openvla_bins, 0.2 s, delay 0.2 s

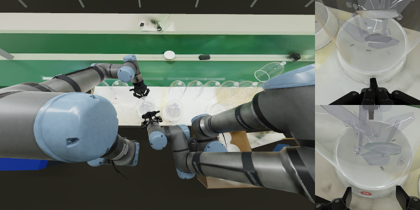R -53 102 715, -18 -18 97, 94 -32 11, 76. L -106 -40 754, 18 75 64, -94 33 -12, 0. Camera 755, 1 -33 -94

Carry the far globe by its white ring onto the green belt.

127 118 122 128 128 128 219 128 118 123 128 128 128 0
